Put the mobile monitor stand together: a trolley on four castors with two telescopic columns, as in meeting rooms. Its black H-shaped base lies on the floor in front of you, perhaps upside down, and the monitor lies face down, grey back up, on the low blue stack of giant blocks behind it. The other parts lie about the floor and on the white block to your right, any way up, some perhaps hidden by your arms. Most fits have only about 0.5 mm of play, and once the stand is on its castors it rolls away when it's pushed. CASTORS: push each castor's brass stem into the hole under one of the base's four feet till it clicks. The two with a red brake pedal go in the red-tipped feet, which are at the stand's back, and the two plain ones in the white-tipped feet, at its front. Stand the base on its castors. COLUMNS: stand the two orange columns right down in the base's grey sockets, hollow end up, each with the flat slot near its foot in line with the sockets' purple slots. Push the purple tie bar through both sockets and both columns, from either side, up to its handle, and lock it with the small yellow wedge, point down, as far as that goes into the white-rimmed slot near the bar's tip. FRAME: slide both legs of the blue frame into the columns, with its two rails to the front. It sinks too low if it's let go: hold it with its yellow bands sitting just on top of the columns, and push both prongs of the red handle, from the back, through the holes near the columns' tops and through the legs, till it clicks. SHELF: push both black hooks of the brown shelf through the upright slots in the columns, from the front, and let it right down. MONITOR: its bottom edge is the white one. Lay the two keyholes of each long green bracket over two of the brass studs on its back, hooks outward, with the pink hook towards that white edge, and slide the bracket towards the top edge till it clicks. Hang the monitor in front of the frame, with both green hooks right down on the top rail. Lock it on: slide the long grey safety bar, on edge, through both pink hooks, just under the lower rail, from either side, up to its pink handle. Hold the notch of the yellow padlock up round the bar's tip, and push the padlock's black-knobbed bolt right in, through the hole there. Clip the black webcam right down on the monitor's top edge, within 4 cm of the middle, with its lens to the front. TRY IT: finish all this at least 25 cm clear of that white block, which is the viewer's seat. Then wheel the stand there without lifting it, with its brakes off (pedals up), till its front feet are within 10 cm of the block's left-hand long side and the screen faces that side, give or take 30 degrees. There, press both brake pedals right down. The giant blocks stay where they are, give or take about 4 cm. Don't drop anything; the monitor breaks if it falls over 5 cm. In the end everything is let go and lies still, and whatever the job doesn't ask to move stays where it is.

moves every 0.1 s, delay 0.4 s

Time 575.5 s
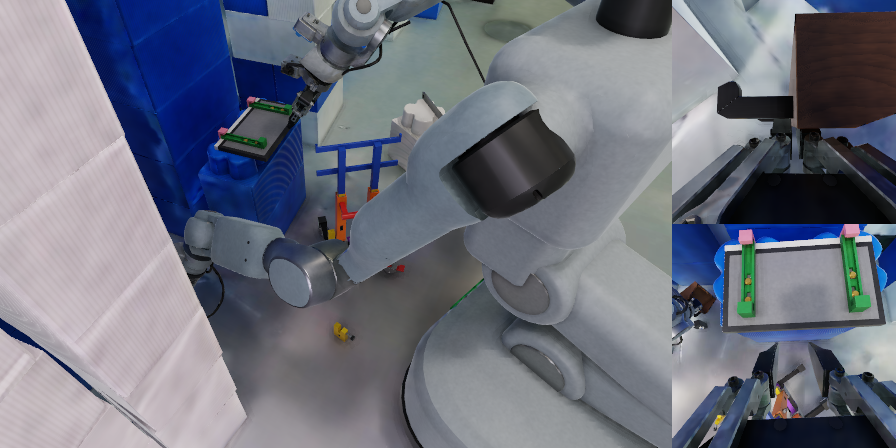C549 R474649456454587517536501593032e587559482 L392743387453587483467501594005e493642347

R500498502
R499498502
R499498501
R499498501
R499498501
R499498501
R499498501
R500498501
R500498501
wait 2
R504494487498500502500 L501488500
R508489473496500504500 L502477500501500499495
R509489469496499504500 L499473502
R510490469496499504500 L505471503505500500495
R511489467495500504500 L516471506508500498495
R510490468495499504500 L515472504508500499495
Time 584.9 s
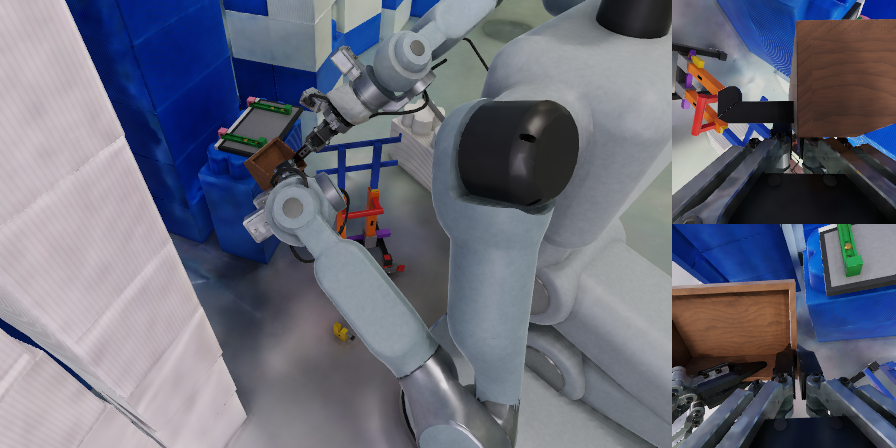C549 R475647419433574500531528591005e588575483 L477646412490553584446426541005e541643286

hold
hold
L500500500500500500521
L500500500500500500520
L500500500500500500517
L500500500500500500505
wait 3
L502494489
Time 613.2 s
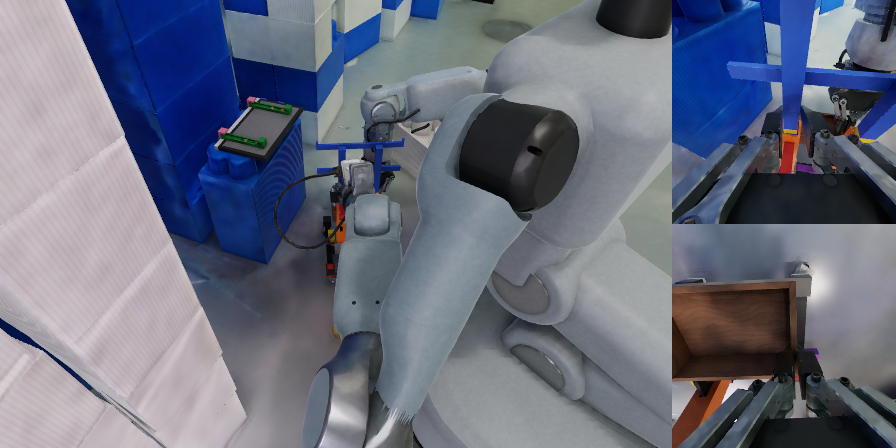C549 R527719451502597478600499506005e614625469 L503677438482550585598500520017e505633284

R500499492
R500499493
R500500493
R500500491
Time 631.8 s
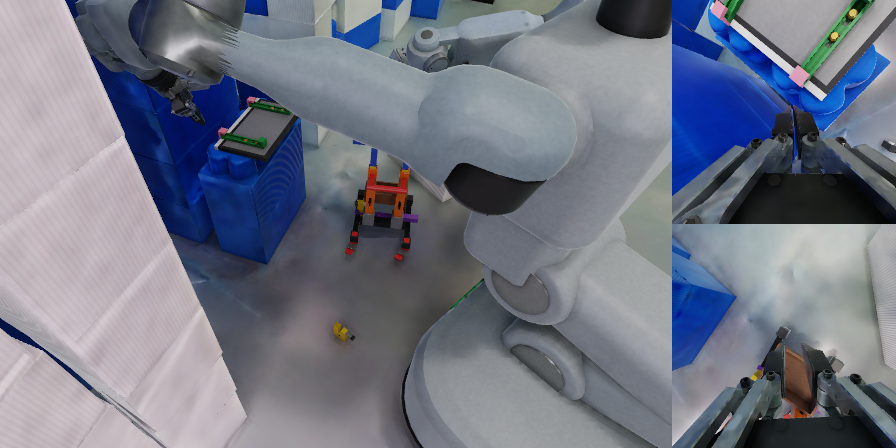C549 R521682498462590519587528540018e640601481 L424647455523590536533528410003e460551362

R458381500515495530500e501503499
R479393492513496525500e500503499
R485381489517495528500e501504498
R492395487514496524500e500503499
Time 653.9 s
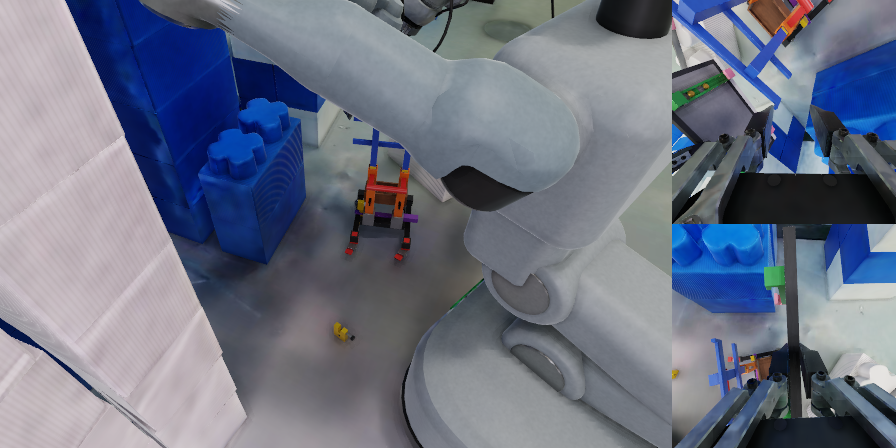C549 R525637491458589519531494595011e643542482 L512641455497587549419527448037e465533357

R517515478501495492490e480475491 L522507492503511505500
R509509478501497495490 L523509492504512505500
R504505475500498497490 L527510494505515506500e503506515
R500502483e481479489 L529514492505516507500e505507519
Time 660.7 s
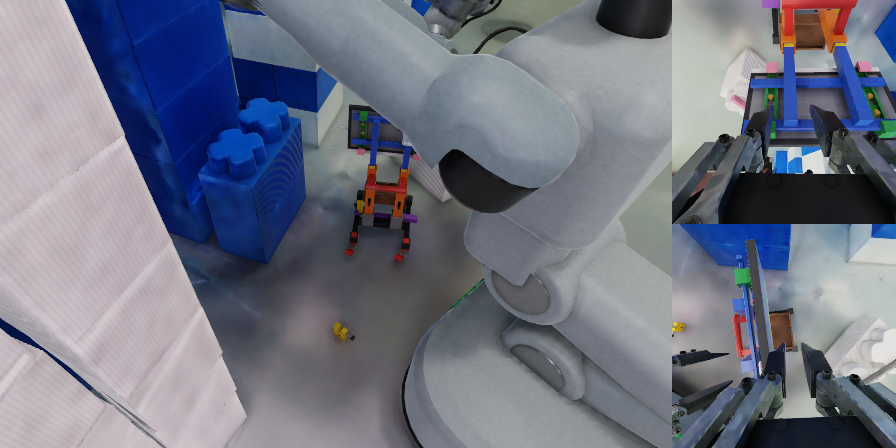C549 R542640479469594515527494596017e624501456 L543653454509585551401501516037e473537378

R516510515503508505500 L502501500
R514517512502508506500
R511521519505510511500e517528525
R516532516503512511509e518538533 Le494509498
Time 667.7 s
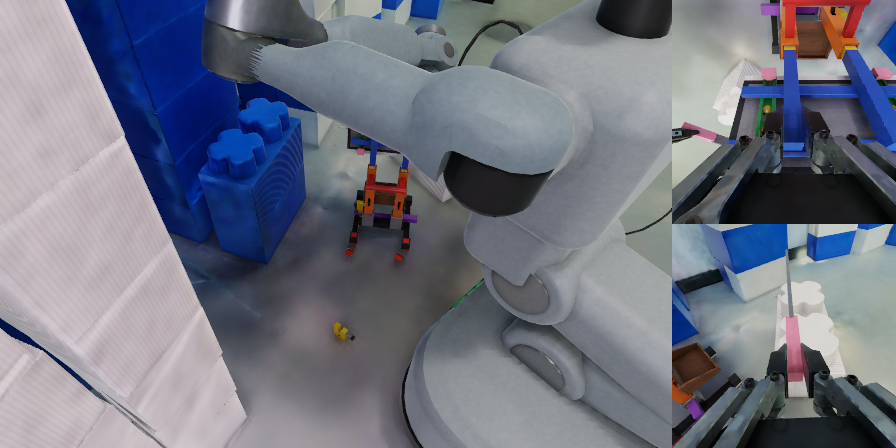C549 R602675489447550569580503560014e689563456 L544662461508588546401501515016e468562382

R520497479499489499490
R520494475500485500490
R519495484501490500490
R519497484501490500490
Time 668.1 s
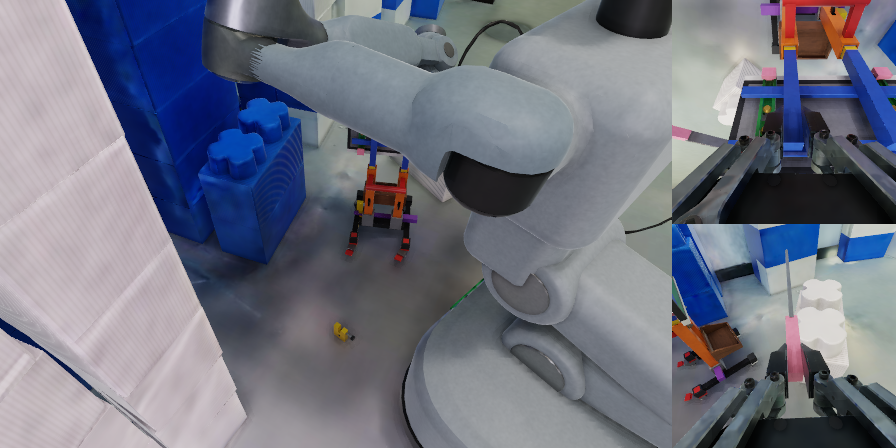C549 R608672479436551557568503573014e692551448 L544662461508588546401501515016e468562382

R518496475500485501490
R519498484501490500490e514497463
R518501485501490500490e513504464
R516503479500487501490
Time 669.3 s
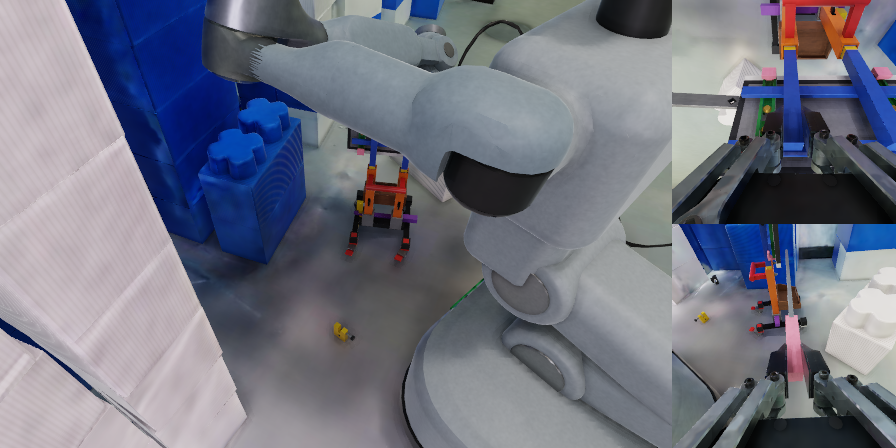C549 R626673452415550517523505597014e704549415 L544662461508588546401501515016e468562382

R491500500501499501490e504511481
R491500499e505515475
R490498502501499501490
R492498501
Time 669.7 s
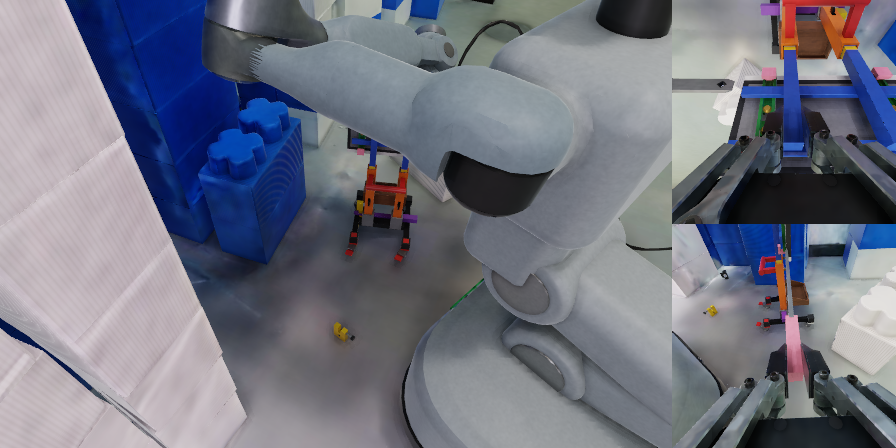C549 R626675450415551513518505598014e705552411 L544662461508588546401501515016e468562382

R496498501e502509485
R498499501e502509484
R498498503
R498499501
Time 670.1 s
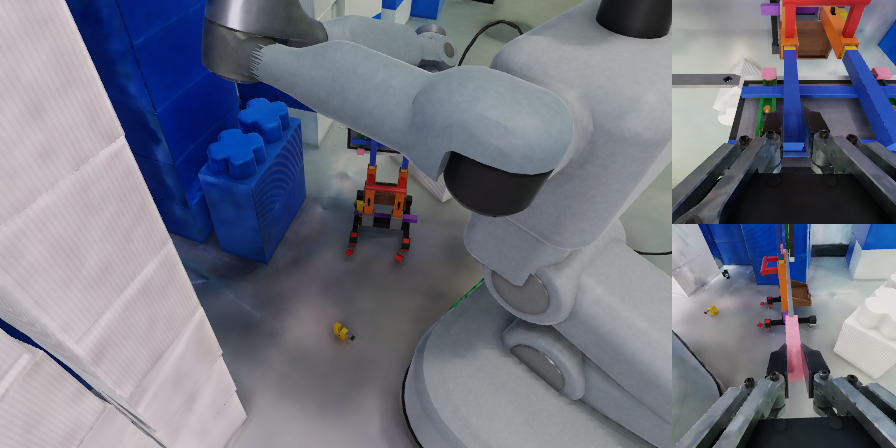C549 R624675450414550511516505599014e706556405 L544662461508588546401501515016e468562382

hold
hold
hold
hold
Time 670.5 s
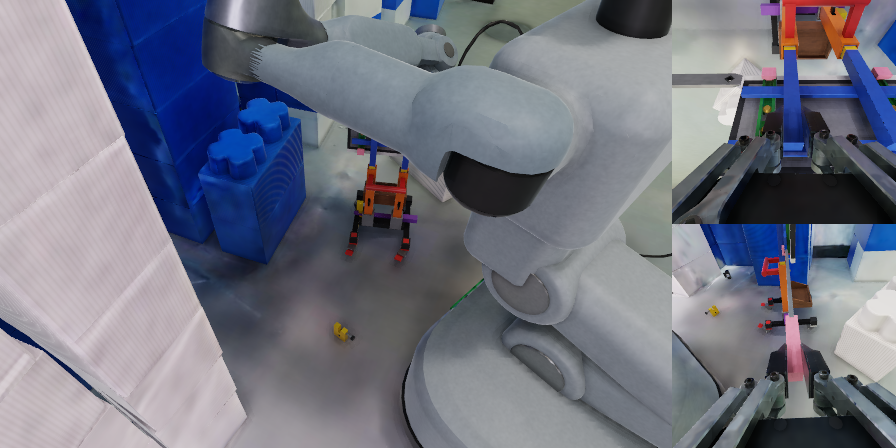C549 R624675450414550511516505599014e707557403 L544662461508588546401501515016e468562382

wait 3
R497499500
R494498499500500501490
R492498500e501514481
R492499501e501517476
R493498504
R492498503
R493500501e500511488
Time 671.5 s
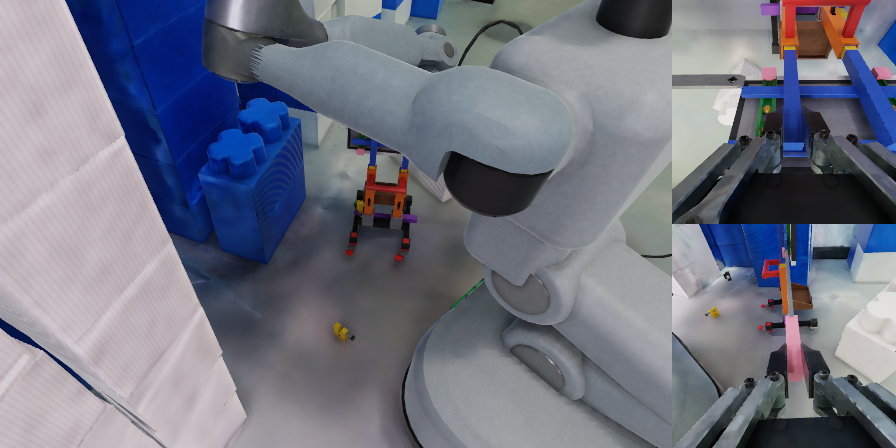C549 R622675449414550510515506599014e707558401 L544662461508588546401501515016e468562382

R493499501e500513485
R496498503
R498499501
hold
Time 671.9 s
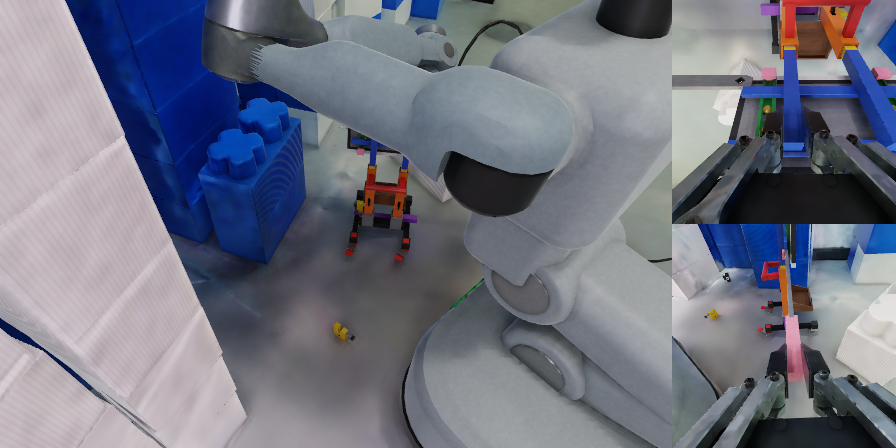C549 R619675450414550511516506599014e707562395 L544662461508588546401501515016e468562382

hold
R498500501
R496500501500500501490
R496499501
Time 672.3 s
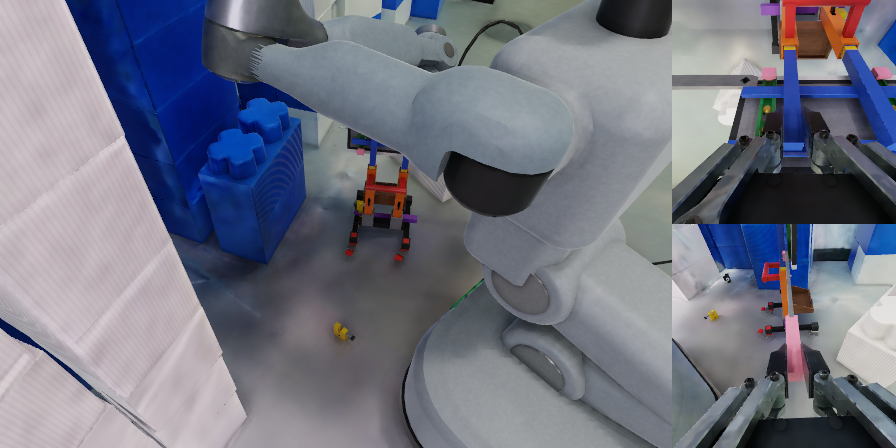C549 R618674450414549511516505599014e707565392 L544662461508588546401501515016e468562382

R497499501e499510490
R497499501e499511488
R497499503
R497499502
R497499501
R495499501e499508493
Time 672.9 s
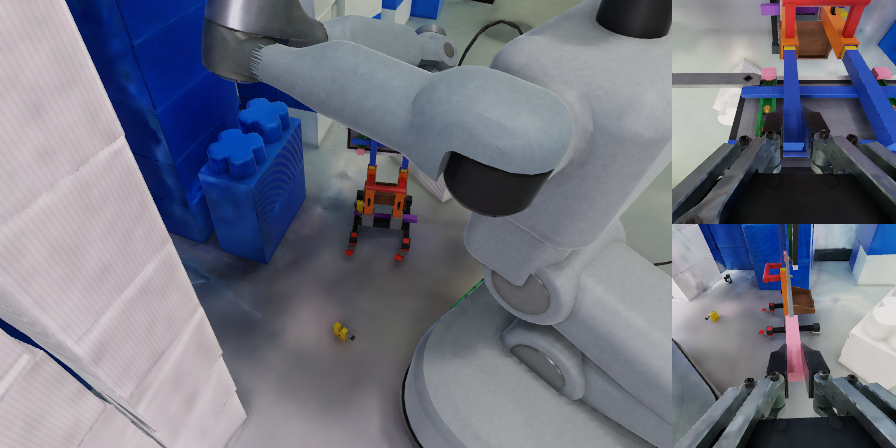C549 R617675450413549511516506599014e707567391 L544662461508588546401501515016e468562382

R494499501e499509493
R493498503
R492498502
R493498501
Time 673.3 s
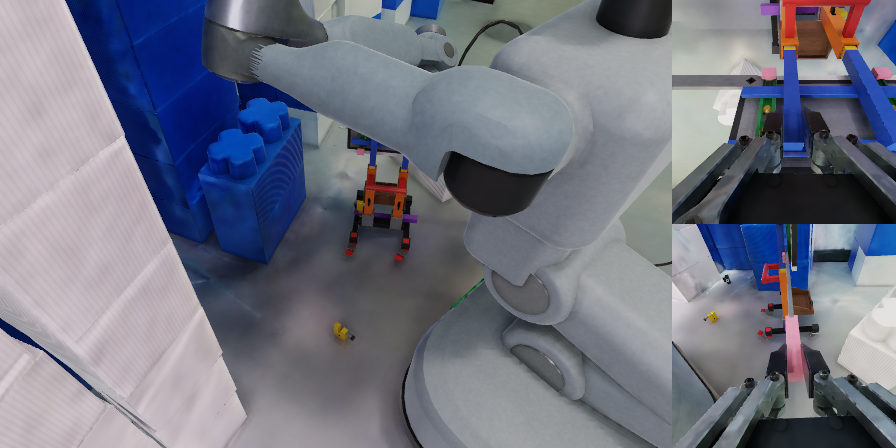C549 R616675450414549511516506599014e706569389 L544662461508588546401501515016e468562382

R492498501
R492499502
R492499502
R492499502
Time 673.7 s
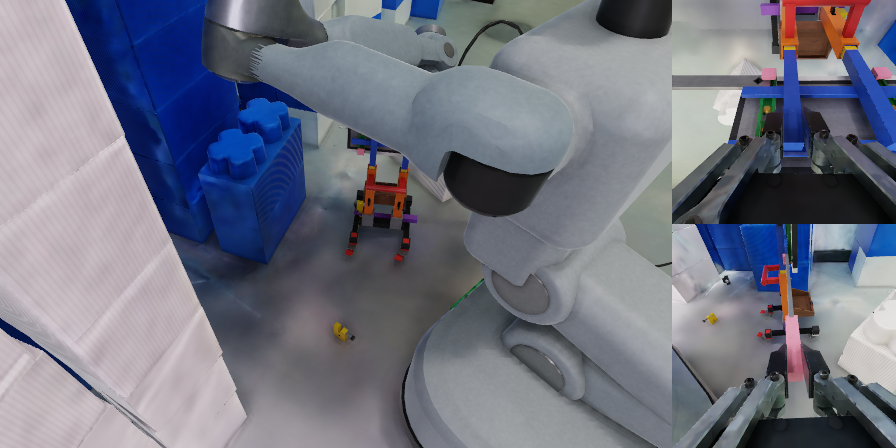C549 R614674451414549511516506599014e706571388 L544662461508588546401501515016e468562382

R492499502
R493499501
R493499501
R492499502
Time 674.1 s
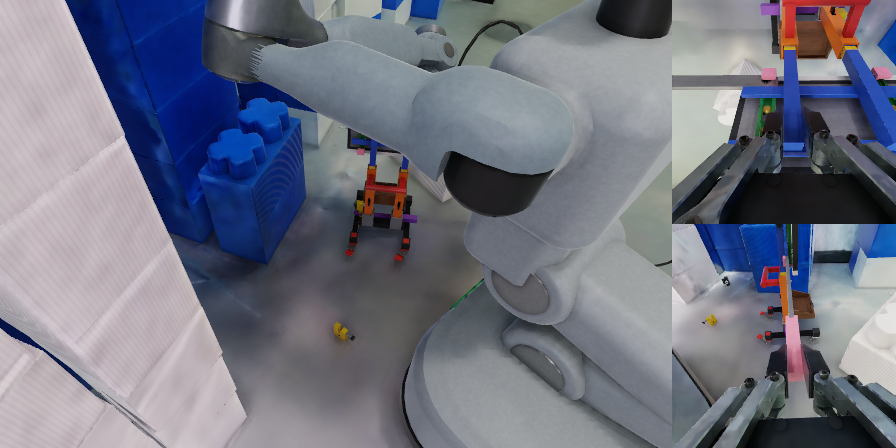C549 R611674451413549511516505599014e706571388 L544662461508588546401501515016e468562382

R492499502
R492499501
R492499501
R493499501
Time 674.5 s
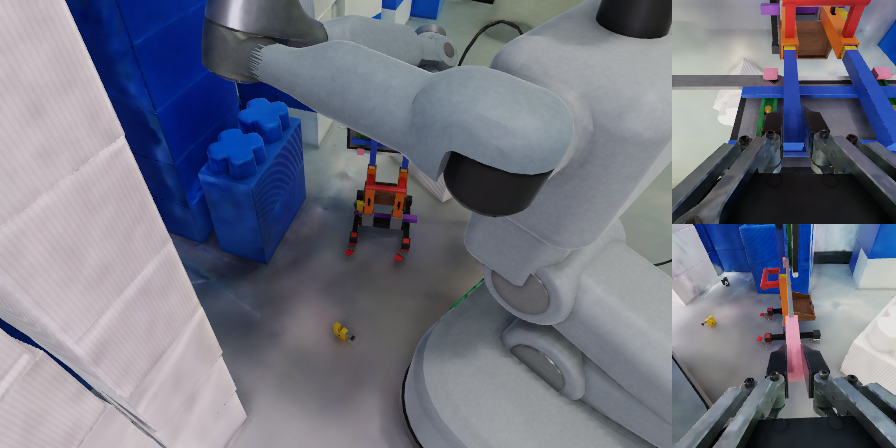C549 R608674452413549511516506599014e706572389 L544662461508588546401501515016e468562382

R493499502
R492499502
R493499501
R493499501
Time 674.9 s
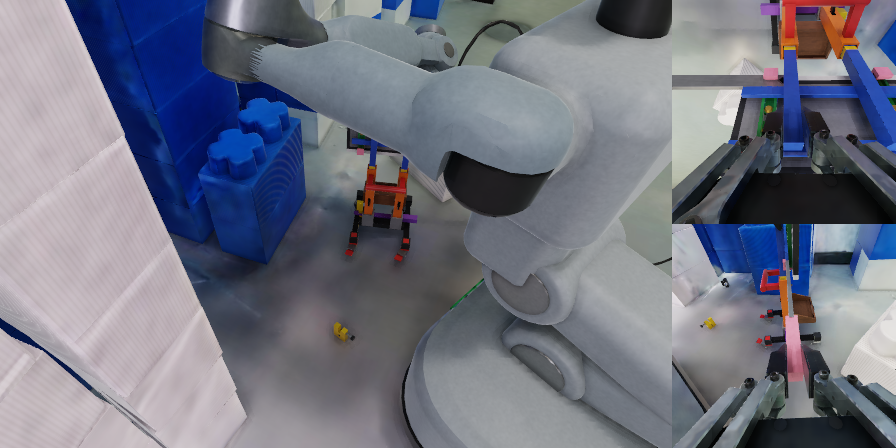C549 R606674452413549511516505599014e707573390 L544662461508588546401501515016e468562382

R492499502
R492499502
R492499501
R492499501
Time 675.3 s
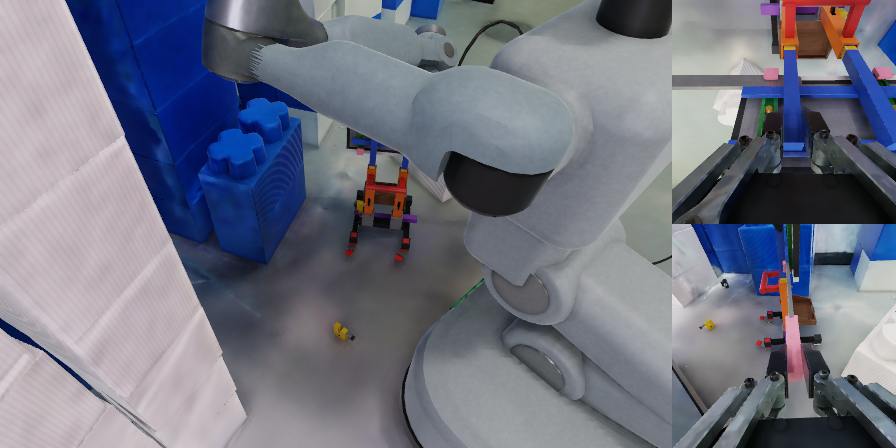C549 R603674452413549512516506599014e707574391 L544662461508588546401501515016e468562382

R493499501
R493499501
R492499502
R493499502
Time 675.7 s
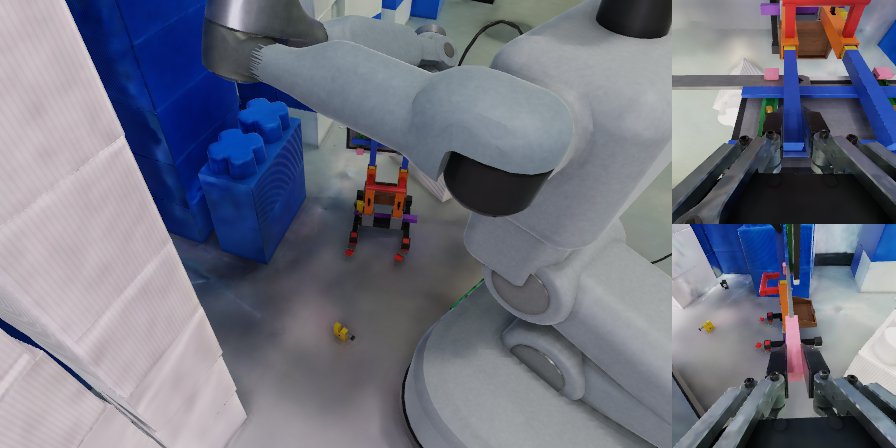C549 R601674453413549512516506599014e707575392 L544662461508588546401501515016e468562382

R493499501
R492499501
R492499501
R493499501
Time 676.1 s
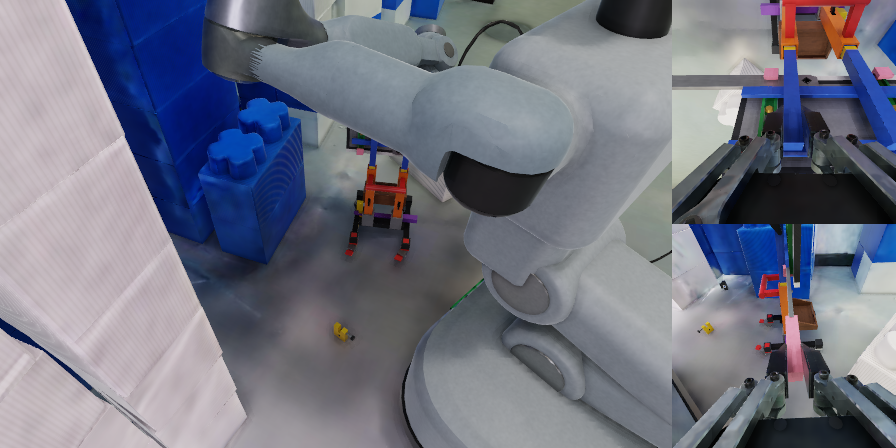C549 R598674453413549511516506599014e707576393 L544662461508588546401501515016e468562382

R492499502
R493499502
R493499501
R492499501e501500510
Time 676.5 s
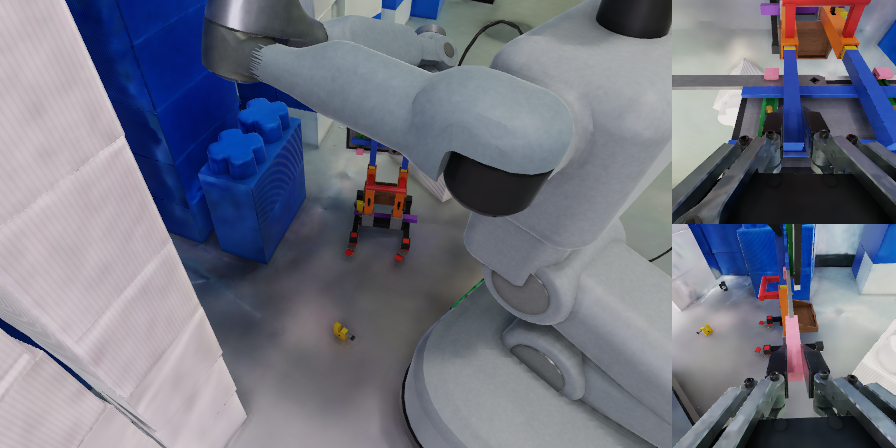C549 R596674454413549512516506599014e707578395 L544662461508588546401501515016e468562382

R492499501e501500510
R493499501
R493500501
R493499501
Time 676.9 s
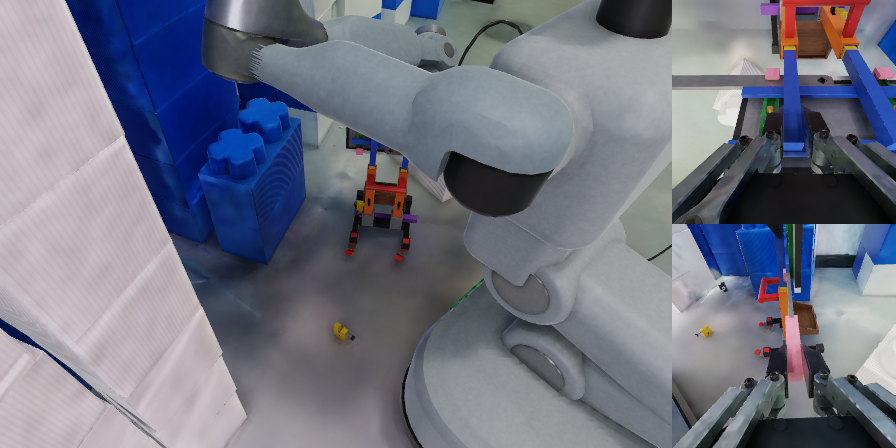C549 R593674454413549512516505599014e707578396 L544662461508588546401501515016e468562382

R493499501
R492499501
R493499501
R493499501
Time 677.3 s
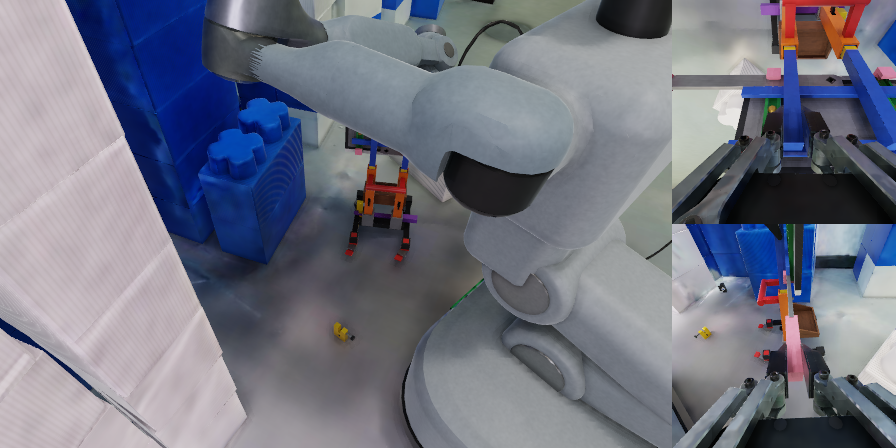C549 R591674454413549511516505599014e707579399 L544662461508588546401501515016e468562382

R492500502
R493500501
R493499501
R492499501
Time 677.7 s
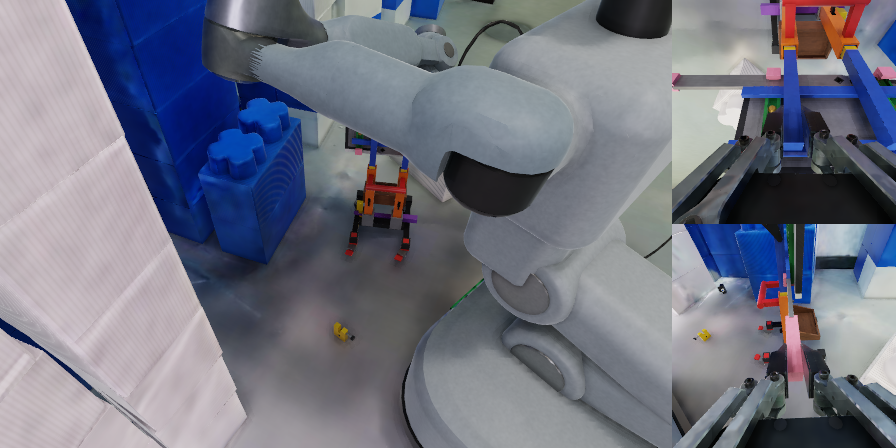C549 R588674455413549512516506599014e707580400 L544662461508588546401501515016e468562382

R493499501
R493500501
R493501501
R493500501
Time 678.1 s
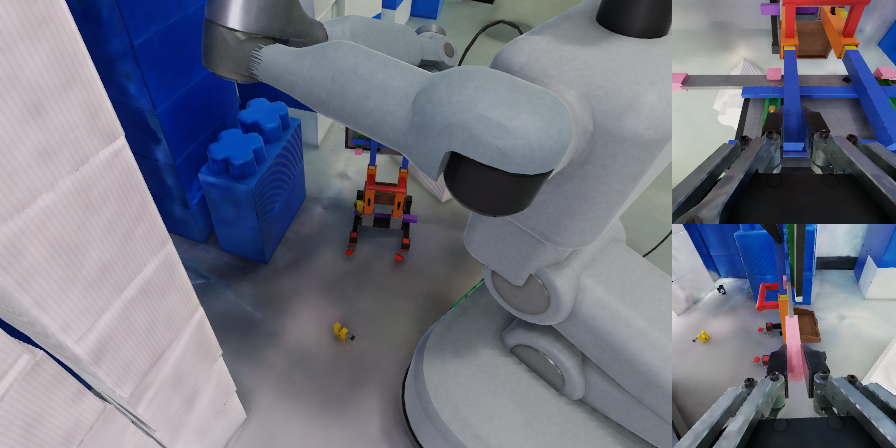C549 R585674455413549512516505599014e707582402 L544662461508588546401501515016e468562382

R496500501e500499508
Re500498506
hold
hold
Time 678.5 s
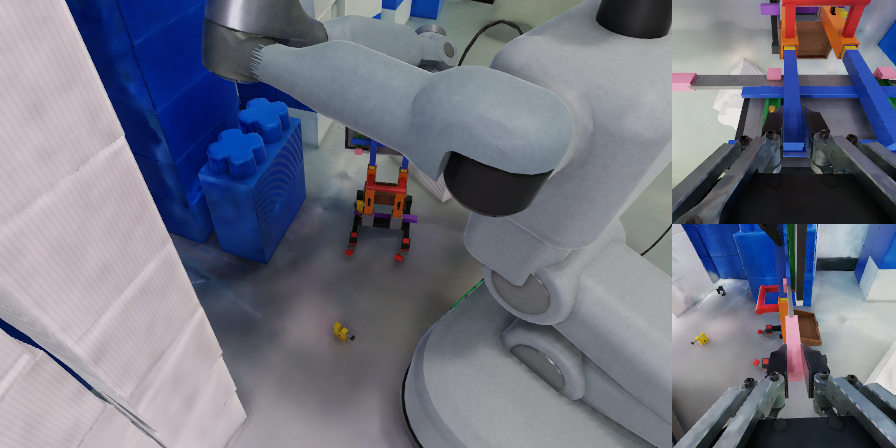C549 R583674456413548512516505599014e706583403 L544662461508588546401501515016e468562382

hold
R498499500
R495499500501500500490
R494498500
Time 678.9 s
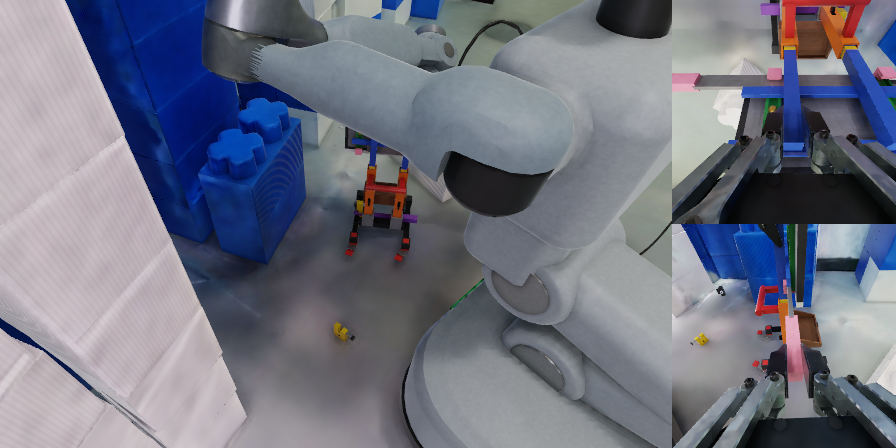C549 R582674456413549511516505599014e706583405 L544662461508588546401501515016e468562382

R494498501
R493499501
R493499501
R494499501
R493499501
R492499501
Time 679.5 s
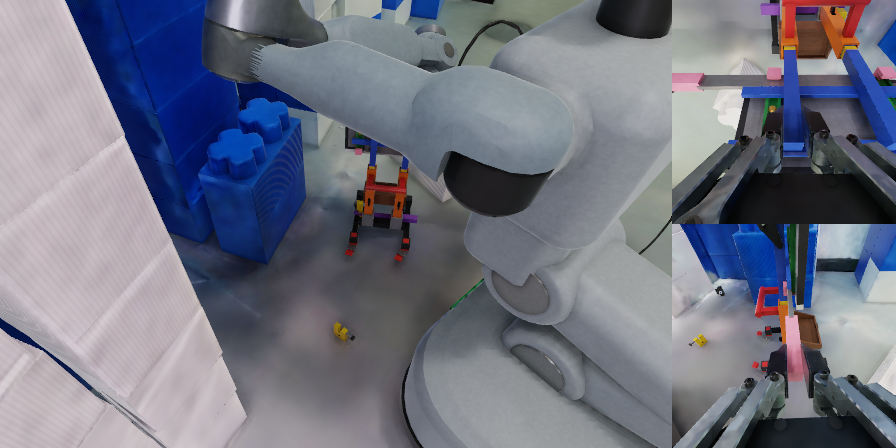C549 R580674456413549512516505599014e706584406 L544662461508588546401501515016e468562382

R494499501
R494499501
R492499501
R492498501
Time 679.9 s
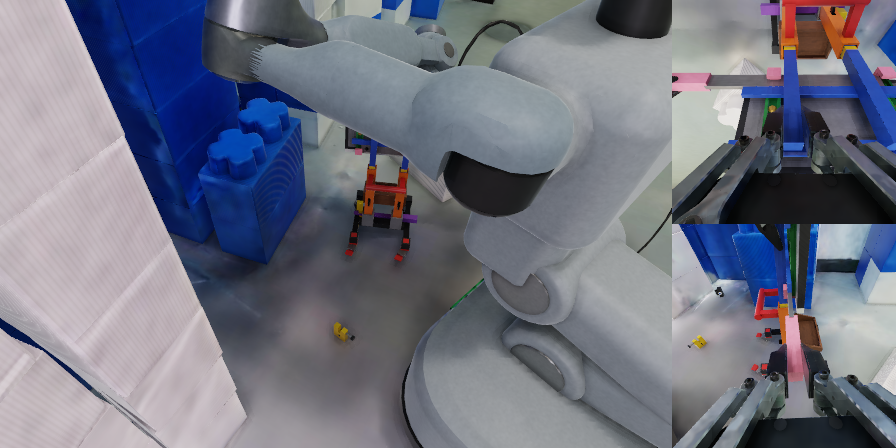C549 R578674456413549512516504599014e706585407 L544662461508588546401501515016e468562382

R493499501
R492499501
R493499501
R493499501
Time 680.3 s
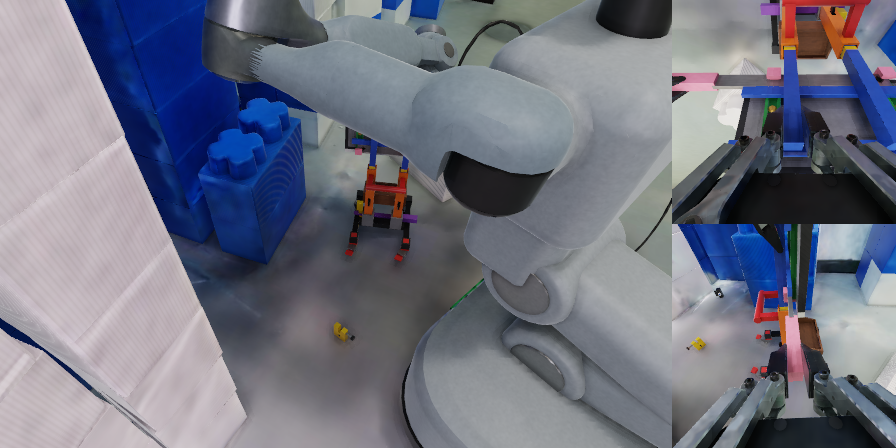C549 R576674457413549512516504599014e706586409 L544662461508588546401501515016e468562382

R492499501e498501511
R492498501e499501510
R493499501
R492499501
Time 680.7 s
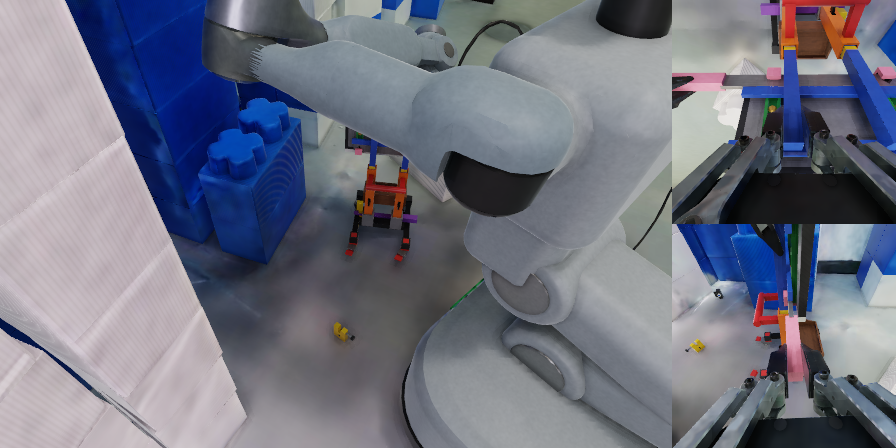C549 R573674457413549512516504599014e705588411 L544662461508588546401501515016e468562382

R493499501
R493499501
R492499502
R492498501
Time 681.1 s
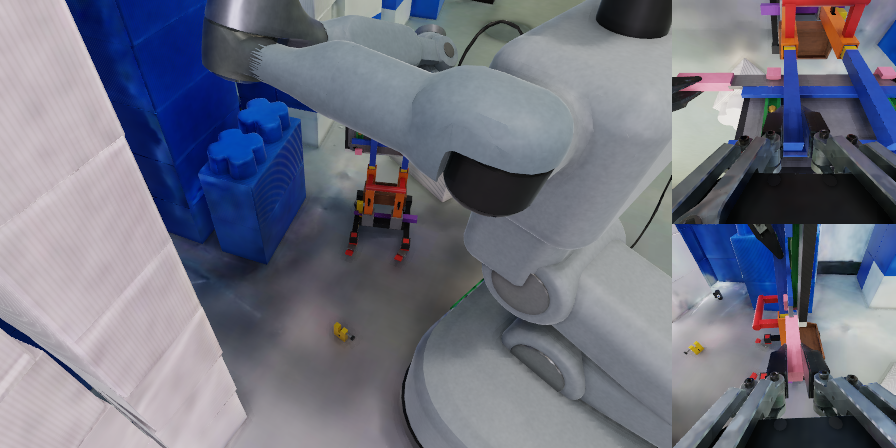C549 R571674458413549512516504599014e704589414 L544662461508588546401501515016e468562382

R493499501
R492499501
R493499501
R493499501
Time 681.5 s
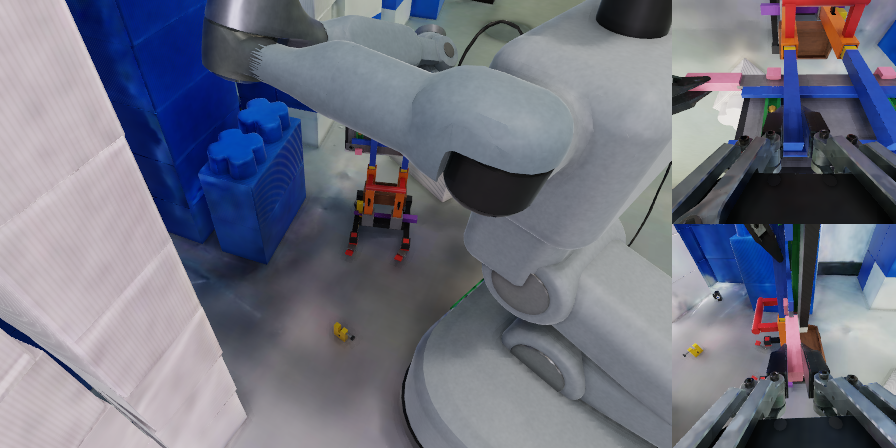C549 R568674458413549512516504599014e704590416 L544662461508588546401501515016e468562382

R492499501
R493499501
R493499501
R492499502
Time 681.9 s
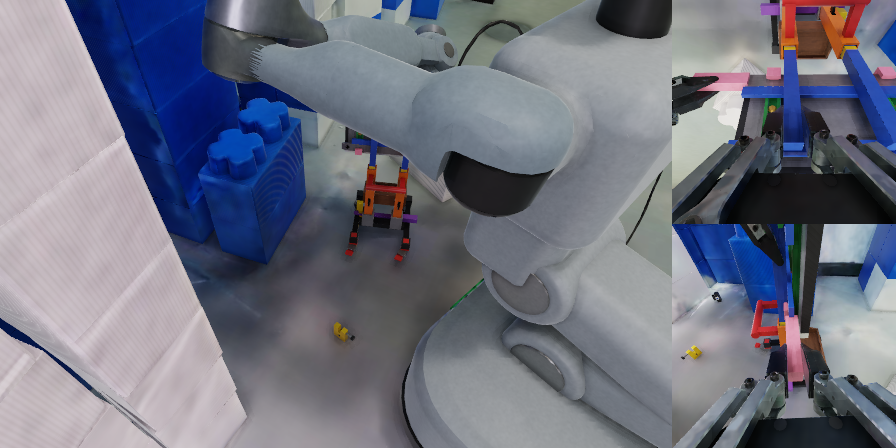C549 R566674458413549512516504599014e703592418 L544662461508588546401501515016e468562382

R493499501e497501509
R493499501e498501509
R493499501
R494499501
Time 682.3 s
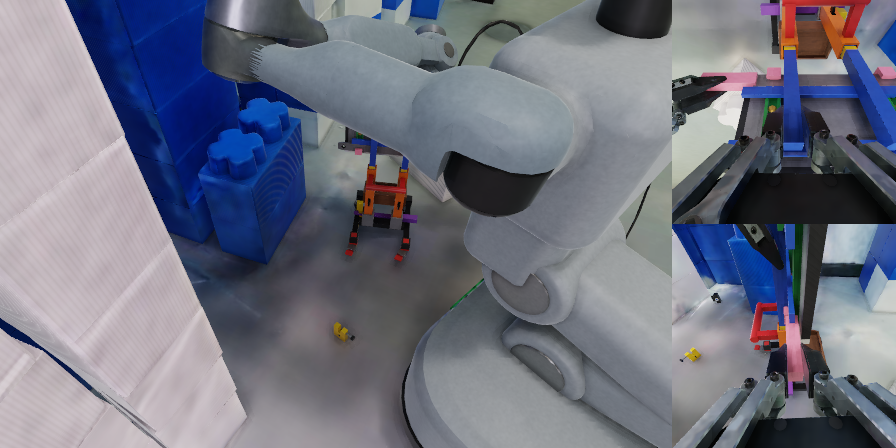C549 R563674459413549512516505599014e702593420 L544662461508588546401501515016e468562382

R496499501
R496499501
R496499501
R497499501
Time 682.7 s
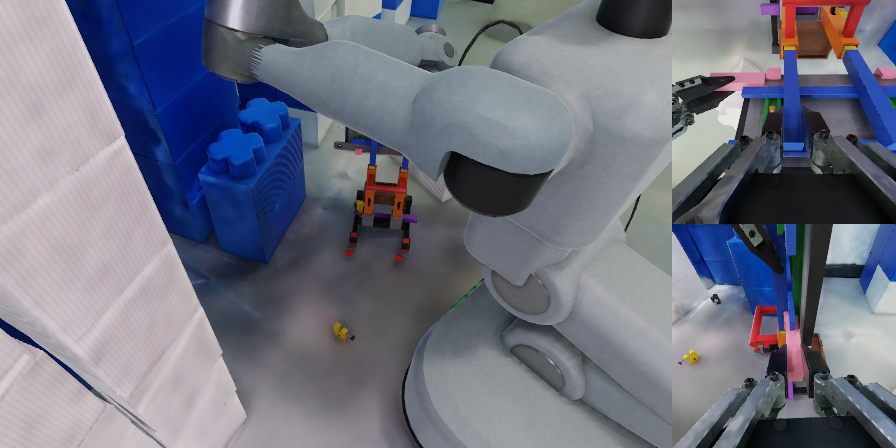C549 R561674459413549512516504599014e701594422 L544662461508588546401501515016e468562382

hold
hold
hold
hold
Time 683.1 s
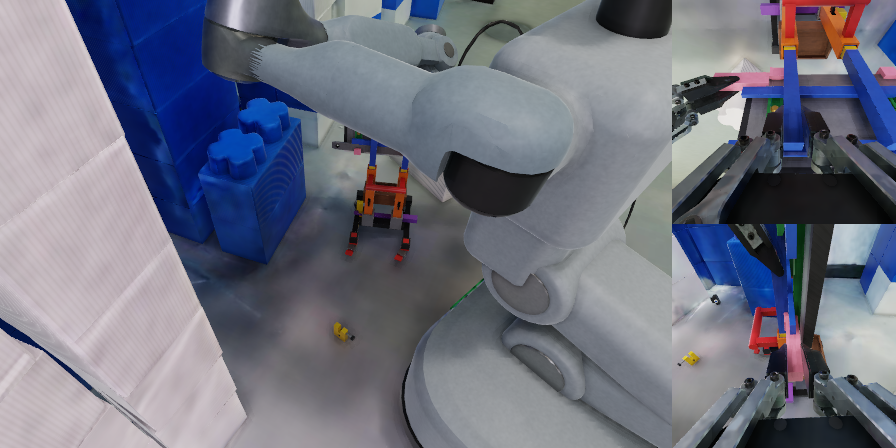C549 R560674459413549512516504599014e701595423 L544662461508588546401501515016e468562382

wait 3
R500499500500500500525
R500499500500500500525
R500500500500500500521
R501501500500500500506
R501502500
R502503499
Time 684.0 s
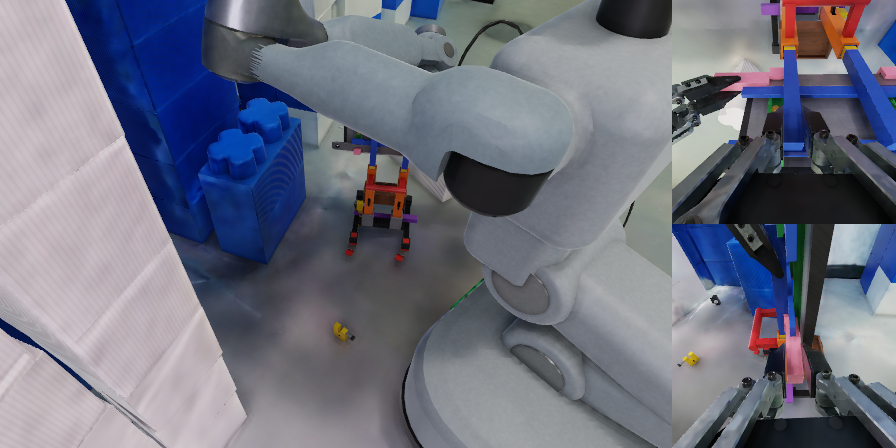C549 R559674459413548512516504599032e701595423 L544662461508588546401501515016e468562382

R502503499
R513496499
R525490498
R528489506
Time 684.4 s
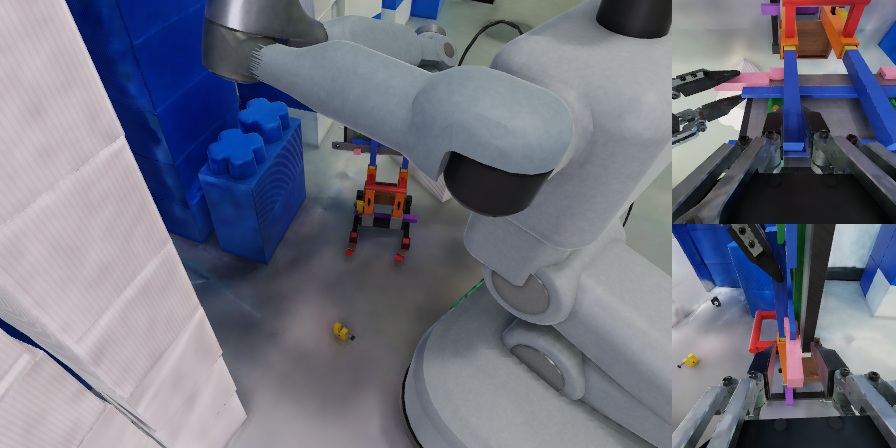C549 R559673460413548512516504599037e701594422 L544662461508588546401501515016e468562382

R527490516
R522492527 Le498507498
R519495533e501487507 Le498509497
R515496530e500489511
R509501531 L499500497500503500490
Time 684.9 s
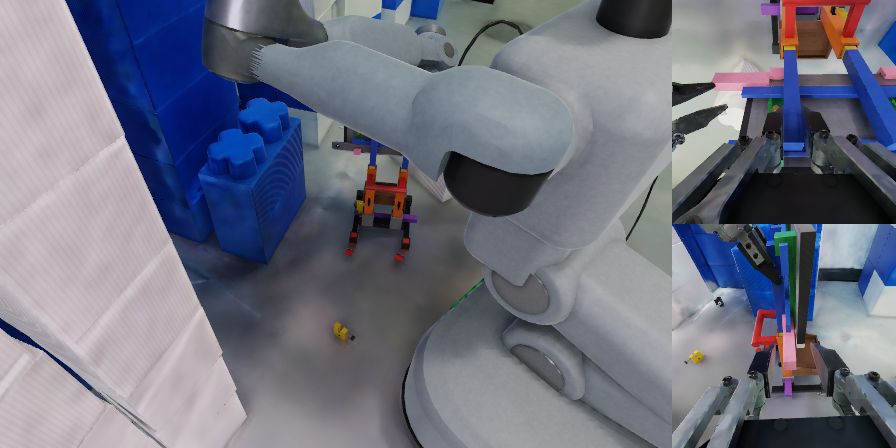C549 R567667462413547511515505599037e704588419 L544662461508588546401501515016e468563382

R504503535 L497500494500505500490
R502502530 L496500494500504500490
R492508524 L496500494500505500490
R482514523 L496500492500507500490
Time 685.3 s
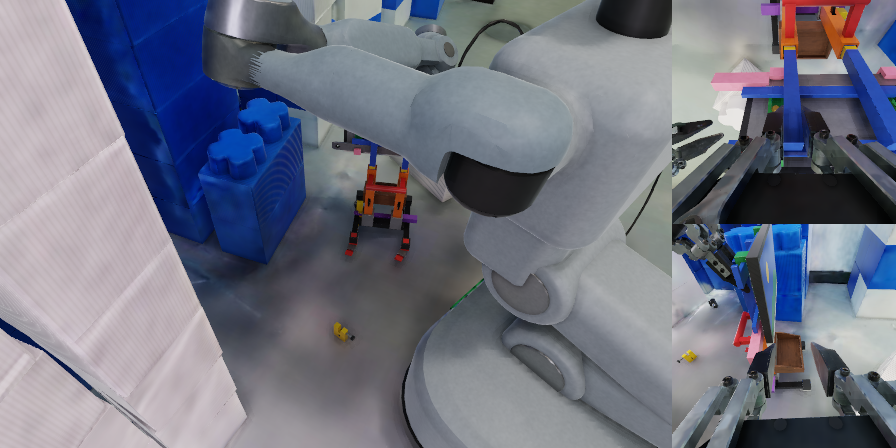C549 R572665473413548511516505599037e704584422 L544662461509588546402501517016e467564381

R483513519e482488547 L495500493500505500490
R494510509e490489526 L493501490500508500490
R502508500 L492501486500512500490e493482483
R503504500 L489501482500513500490e493476481
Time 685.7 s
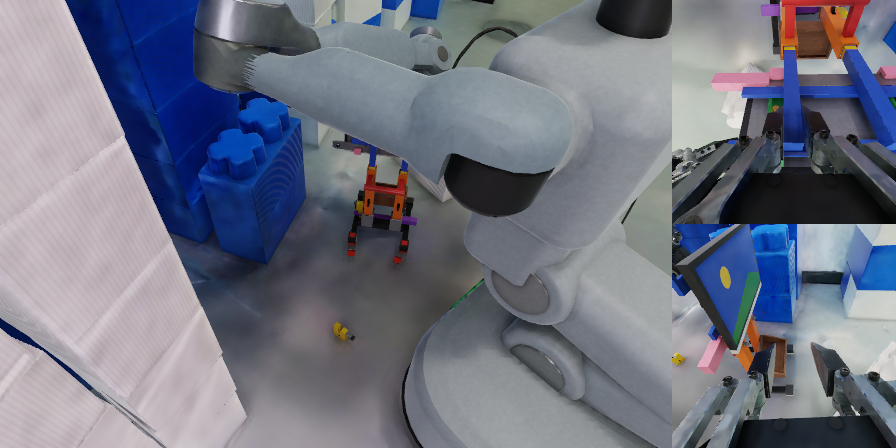C549 R568667484413547512516505599037e701584432 L543662458513588545403501526016e465563377

R503503501 L487501481499514501490
R503503501 L486501481499514501490
R502503500 L487501482499514501490
R502502500 L488501482500514501490e500473485
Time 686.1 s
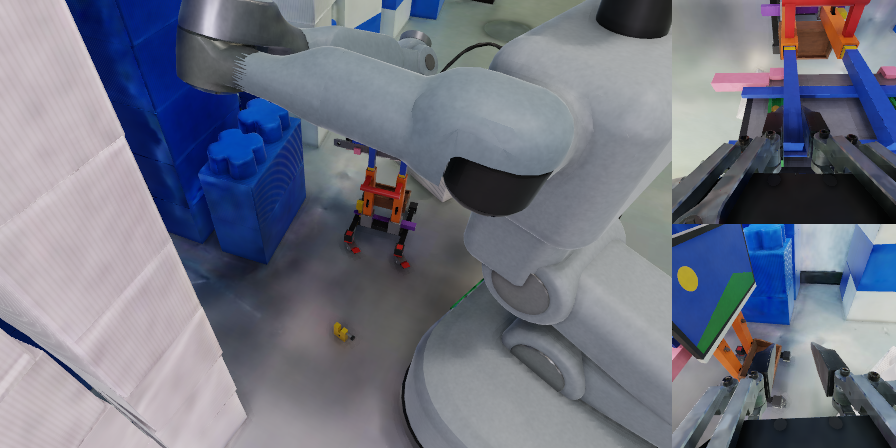C549 R566668487413548512516504599037e697582441 L542662453521588543409502541016e462559370

R502502500 L487501481500514500490e503469488
R502502500 L485501481499514501490
R502503499 L485501483499513501490
R502503499 L485501484500513500490
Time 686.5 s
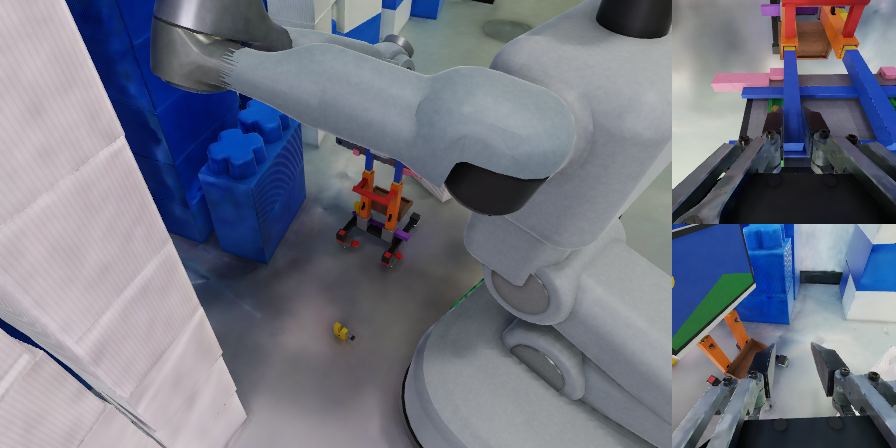C549 R566668487413548512516504599037e697582441 L538662446529588538420501560016e460552362

R502503499 L485501484500513500490
R502503499 L484501485499513501490e502486491
R502502500 L485501485499514501490e503487493
R502502500 L484501485500514500490
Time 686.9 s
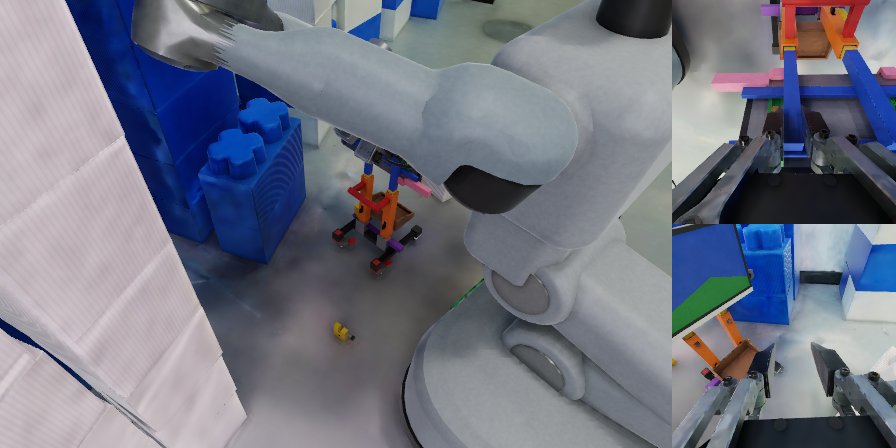C549 R566668487413548512516504599037e697582441 L534662439537588530435501576016e460544358

L484501485500514500490
L484501486500513500490
L484501486500513501490
L484501486500514501490
